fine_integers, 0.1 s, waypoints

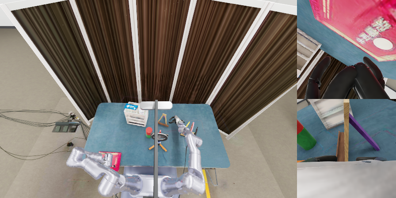R 586 -188 81, 15 87 -47, 89 -32 -31, 33, tips -14 96 115, -32 119 142, -31 74 86, -43 74 67, -58 71 57. L 201 412 72, 79 -14 -60, -23 84 -50, 59, tips 24 87 129, 45 132 145, 34 77 77, 47 83 63, 62 81 51. Camera -63 18 1289, 62 2 -79, 3 -100 0
58646,-18849,8117,-18847,-10768,-8295,3321,-1411,9583,11523,-3184,11923,14221,-3114,7406,8602,-4263,7440,6713,-5848,7130,5717,20144,41204,7158,-5490,21860,-4677,5923,2420,8696,12867,4467,13241,14514,3370,7688,7699,4668,8336,6268,6153,8088,5134

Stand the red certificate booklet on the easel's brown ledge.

58637,-18837,8107,-18772,-10728,-8270,3771,-1368,9651,11383,-3178,11838,14198,-3114,7406,8602,-4263,7440,6712,-5848,7130,5717,14197,41588,6872,-8197,20019,-6933,4849,2323,8936,12611,4476,12893,14470,3370,7688,7699,4665,8338,6264,6153,8088,5134
